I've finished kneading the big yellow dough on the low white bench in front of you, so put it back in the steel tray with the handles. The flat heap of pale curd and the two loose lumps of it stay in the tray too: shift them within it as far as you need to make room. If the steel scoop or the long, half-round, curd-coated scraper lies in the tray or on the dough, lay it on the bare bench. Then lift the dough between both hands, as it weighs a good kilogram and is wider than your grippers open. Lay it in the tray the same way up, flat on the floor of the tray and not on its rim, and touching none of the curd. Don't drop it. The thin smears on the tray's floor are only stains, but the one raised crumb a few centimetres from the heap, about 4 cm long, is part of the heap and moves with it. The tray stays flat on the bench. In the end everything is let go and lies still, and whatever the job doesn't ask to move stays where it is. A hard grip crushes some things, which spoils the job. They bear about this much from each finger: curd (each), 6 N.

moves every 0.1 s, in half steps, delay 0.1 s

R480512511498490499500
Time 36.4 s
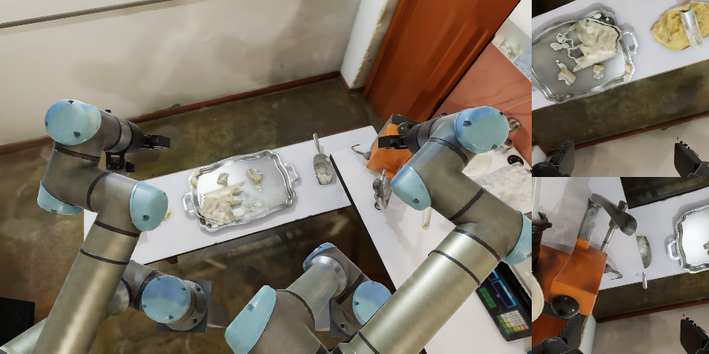C561 R592665368502586550400502500088 L425668369503589546400501505088

R460524523494480498500
R418550546492462494500
R395564561488450493500
R370578574486438492500
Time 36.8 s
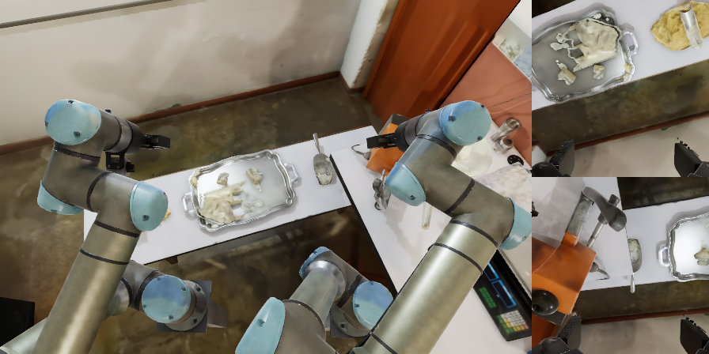C561 R580672375494589546402504480088 L425668369503589546400501505088

R369580576483436493500
R365580576484434491500
R367580577484436491500
R367580577484434491500
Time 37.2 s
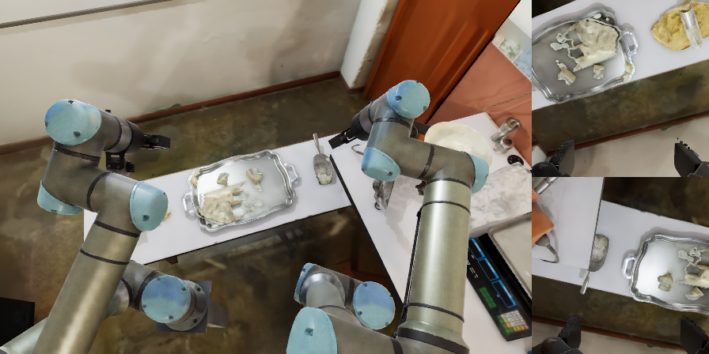C561 R555686388483593532419505442088 L425668369503589546400501505088

R368582578484436491500
R373592573484432491500
R378602571484432491500
R391616565486438492500
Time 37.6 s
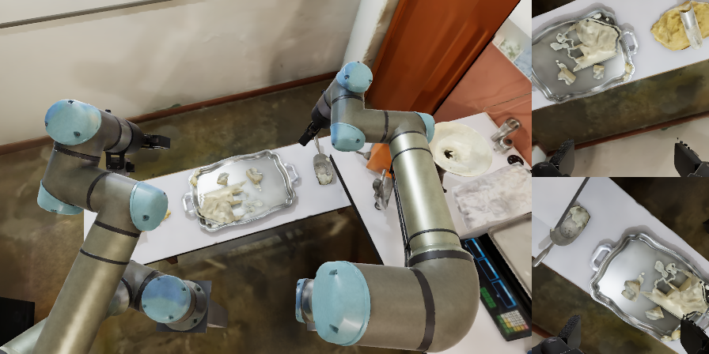C561 R532703402478597513451501413088 L425668369503589546400501505088

R399624560488446493500
R416634552493470495500
R426638549496488498500
R442646541
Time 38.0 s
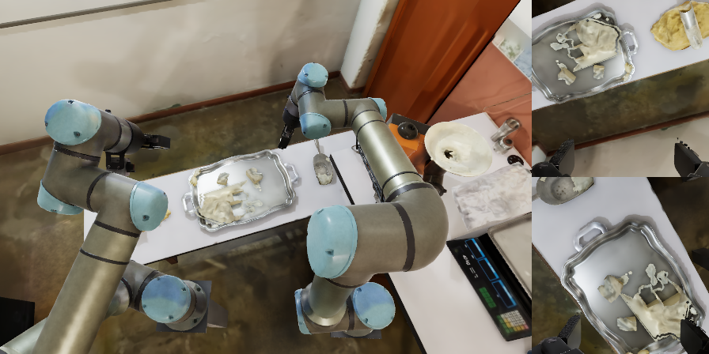C561 R515726412479598504472498404088 L425668369503589546400501505088

R449654535
R460658529
R463660526
R469654524
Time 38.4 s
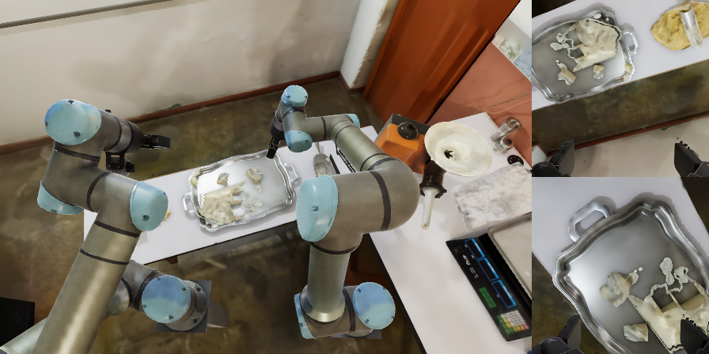C561 R507754419479598503472497404088 L425668369503589546400501505088

R469650522
R478614517
R484584513
R493538506
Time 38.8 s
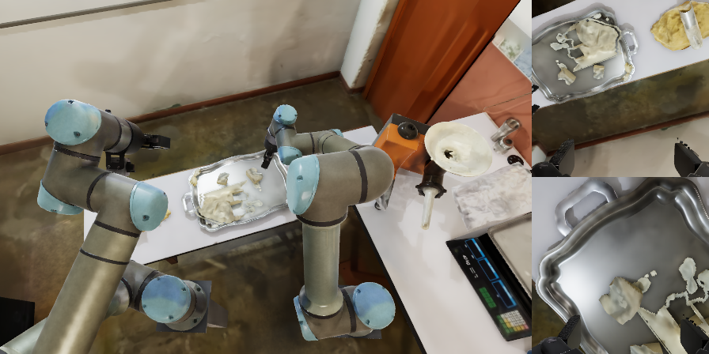C561 R503776422479598503472497404088 L425668369503589546400501505088

R497518503
hold
hold
R500524500499496493460
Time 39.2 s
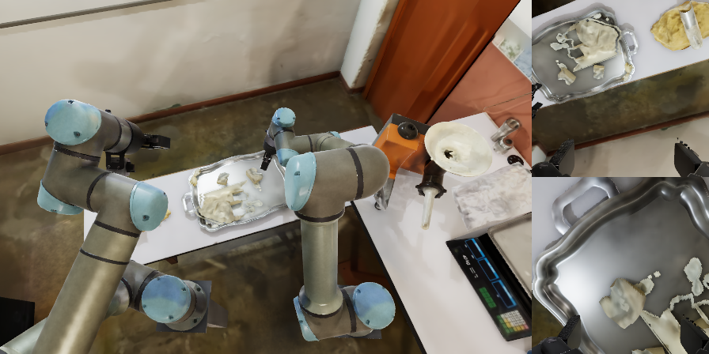C561 R502778422479598503472497404088 L425668369503589546400501505088

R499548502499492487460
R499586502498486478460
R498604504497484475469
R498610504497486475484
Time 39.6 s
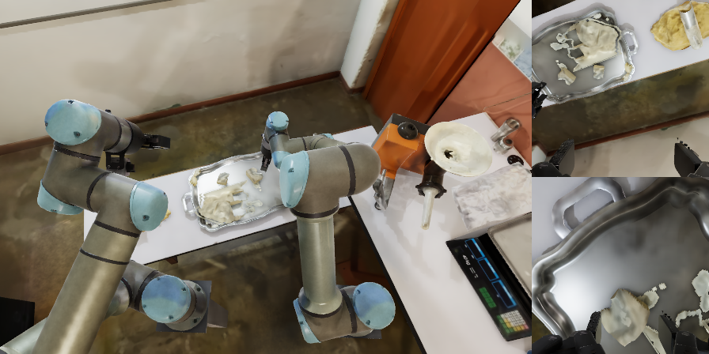C561 R502791422490600501478499402045 L425668369503589546400501505088

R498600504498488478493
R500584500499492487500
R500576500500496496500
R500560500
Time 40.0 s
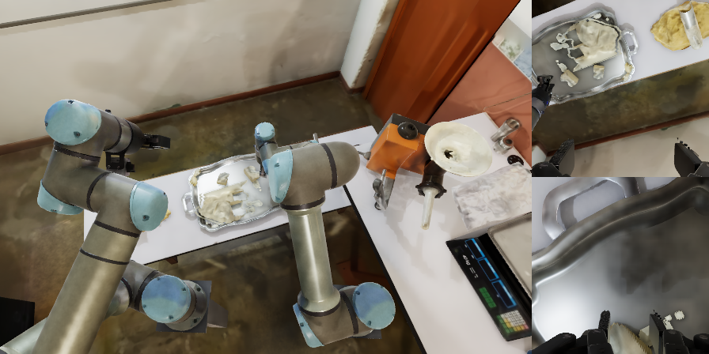C561 R502807423500600500484500401038 L425668369503589546400501505088

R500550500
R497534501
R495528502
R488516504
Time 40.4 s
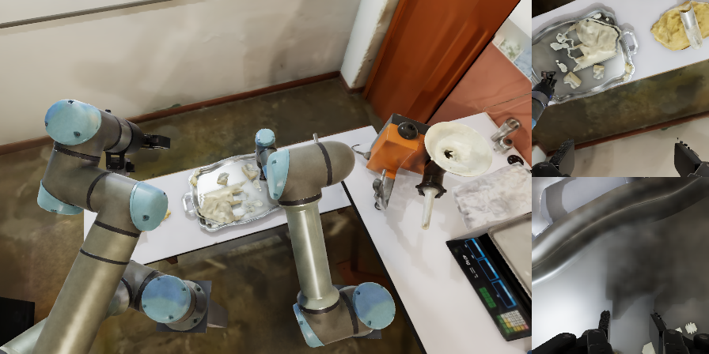C561 R502815423500600500483500401038 L425668369503589546400501505088

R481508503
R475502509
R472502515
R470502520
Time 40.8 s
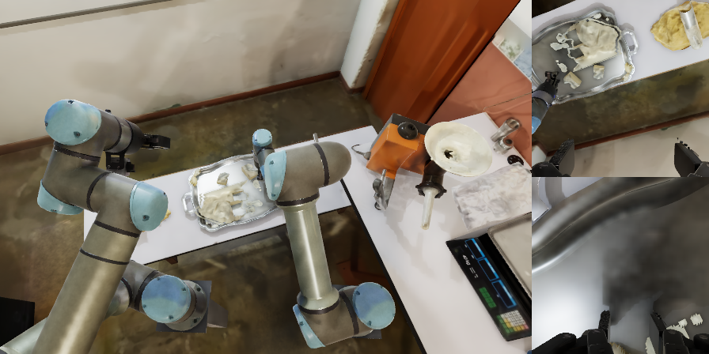C561 R498815425500600500483500401038 L425668369503589546400501505088

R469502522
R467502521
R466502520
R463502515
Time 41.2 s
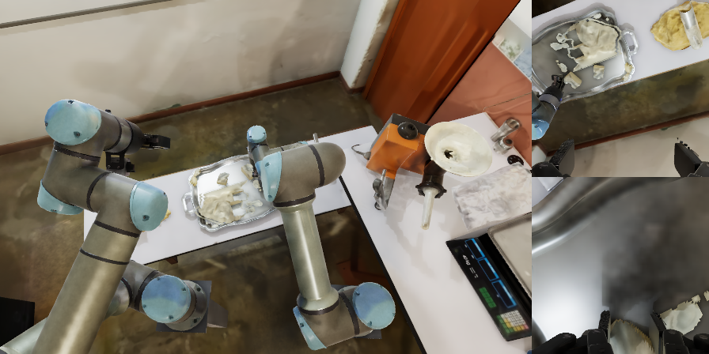C561 R492815429500600500483500401038 L425668369503589546400501505088

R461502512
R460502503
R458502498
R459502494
